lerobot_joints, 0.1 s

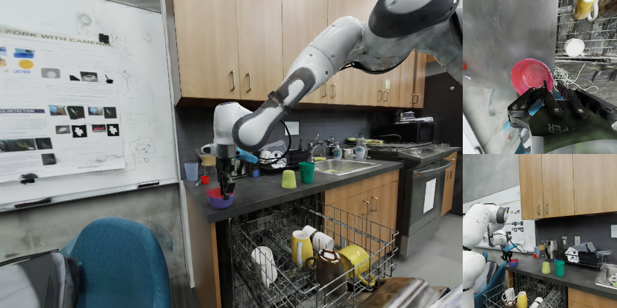R joints 16 30 24 -103 -30 138 -33, 564 406 64, 22 0 -97, -97 0 -22, 33. Camera -17 604 292, 92 -37 -11, -38 -92 -6
{"j1.pos": 16.2, "j2.pos": 30.3, "j3.pos": 23.7, "j4.pos": -103.0, "j5.pos": -29.6, "j6.pos": 138.4, "j7.pos": -33.3, "grip.pos": 38}

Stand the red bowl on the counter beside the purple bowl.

{"j1.pos": 16.0, "j2.pos": 29.7, "j3.pos": 23.8, "j4.pos": -103.7, "j5.pos": -29.4, "j6.pos": 138.5, "j7.pos": -33.2, "grip.pos": 0}
